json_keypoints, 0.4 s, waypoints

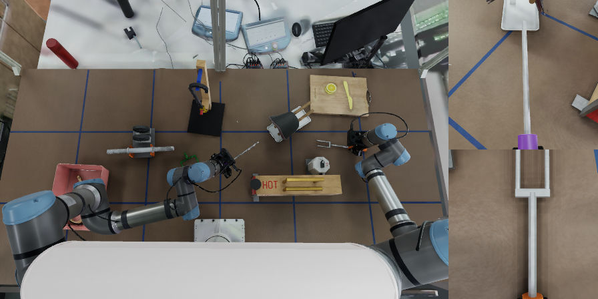R 498 -732 14, 1 7 -100, 99 -14 0, 20. L 386 -43 153, 28 -39 -88, -82 -58 0, 21. Camera 146 -32 1460, 23 0 -97, -1 -100 0
{"right": {"points": [497.1, -739.9, 133.7, 478.2, -729.0, 14.0, 518.3, -734.7, 14.0]}, "left": {"points": [352.5, 3.8, 258.3, 369.0, -55.1, 153.1, 402.2, -31.7, 153.0]}}

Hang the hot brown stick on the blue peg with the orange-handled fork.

{"right": {"points": [497.6, -739.3, 207.5, 488.9, -729.9, 87.8, 508.7, -732.7, 87.8]}, "left": {"points": [352.6, 3.5, 258.5, 377.3, -49.5, 153.2, 393.9, -37.8, 153.2]}}
